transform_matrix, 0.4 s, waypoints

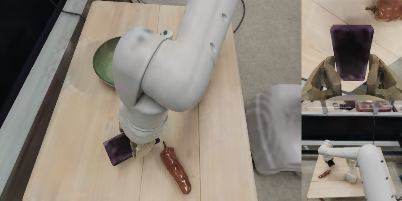R 669 211 84, 22 14 -96, -54 84 0, 62. Camera 614 338 554, 3 -46 -89, -100 -7 0
matrix: -0.808 -0.544 0.225 0.669 -0.525 0.839 0.143 0.211 -0.267 -0.003 -0.964 0.084; gripper: 0.062

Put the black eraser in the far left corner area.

matrix: -0.809 -0.544 0.222 0.745 -0.525 0.839 0.140 0.230 -0.263 -0.003 -0.965 0.076; gripper: 0.021
